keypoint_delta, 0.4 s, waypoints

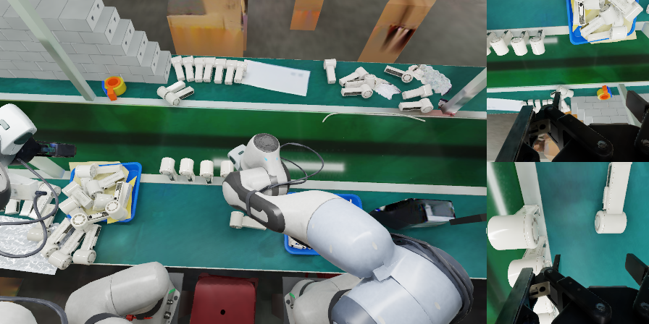R 7 928 350, -18 98 -2, -8 -4 -100, 85. L -465 594 332, 1 89 46, -100 -1 5, 85. Camera 1114, 2 89 45, 100 -2 0

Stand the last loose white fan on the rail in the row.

R397549452629487489624492498 L500500500504500499495500500
